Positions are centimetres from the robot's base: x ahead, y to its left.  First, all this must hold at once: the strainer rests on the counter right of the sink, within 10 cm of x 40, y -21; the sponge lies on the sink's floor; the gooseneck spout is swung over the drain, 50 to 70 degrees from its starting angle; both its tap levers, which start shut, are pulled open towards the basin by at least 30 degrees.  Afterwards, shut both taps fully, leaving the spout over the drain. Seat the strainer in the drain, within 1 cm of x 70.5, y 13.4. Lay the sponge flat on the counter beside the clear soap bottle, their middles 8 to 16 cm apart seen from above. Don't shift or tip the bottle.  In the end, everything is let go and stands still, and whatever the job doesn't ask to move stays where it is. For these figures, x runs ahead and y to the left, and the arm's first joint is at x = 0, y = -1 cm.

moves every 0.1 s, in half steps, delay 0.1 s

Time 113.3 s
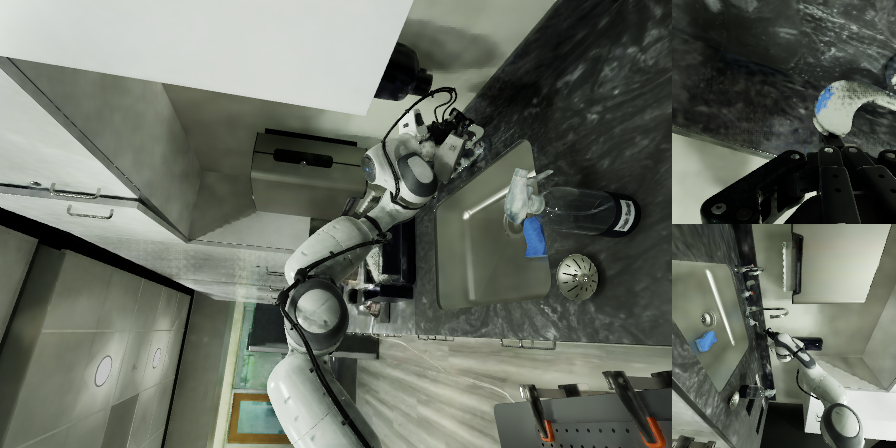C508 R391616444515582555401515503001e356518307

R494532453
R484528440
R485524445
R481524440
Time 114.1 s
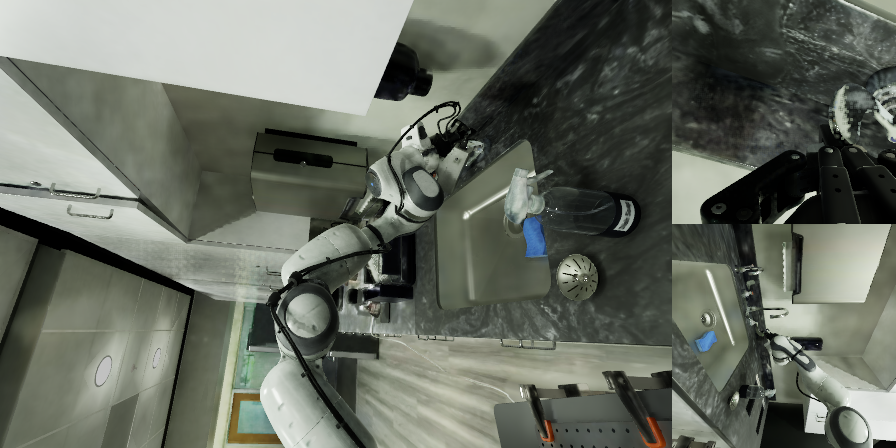C508 R387617438515581557401516503001e355513305

R492524452
R494524453
R492526452
R491526450
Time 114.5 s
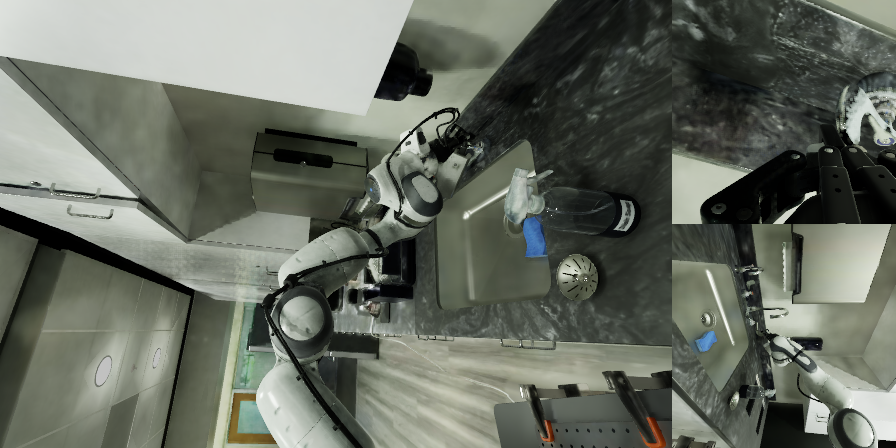C508 R385617436515581557401516503001e353511304

R492526455
R498526458494502503500
R500528460494502503500
R502528465494502503500
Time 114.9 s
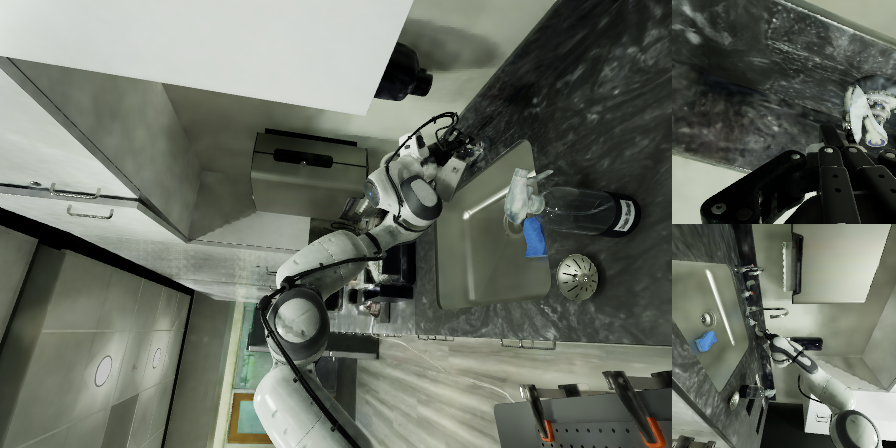C508 R384617434515581557401516504001e353510304

R499528467
R498526472
R496526473
R495526474
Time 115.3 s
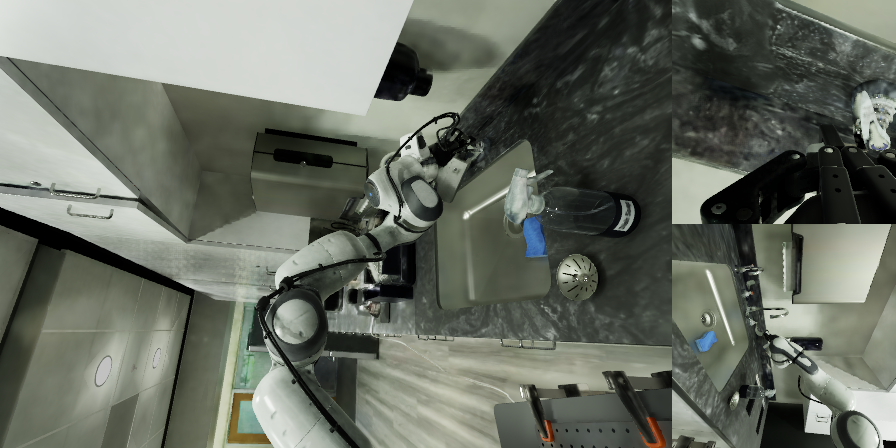C508 R384617433515581557401516504001e353510303

R493526476
R493526479
R492526480
R492526480
R499498484
R504470490
R510442493
